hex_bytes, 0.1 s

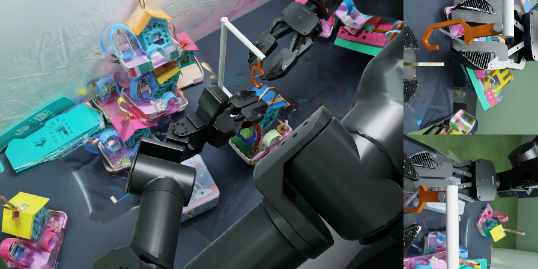R 130 814 591, -66 50 -56, -63 4 77, 24. L 128 866 537, 74 31 60, 63 2 -78, 4. Camera 1084, 0 89 46, 100 0 0

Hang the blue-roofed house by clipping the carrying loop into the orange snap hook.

800800800800800800CB8800800800800800800FFF
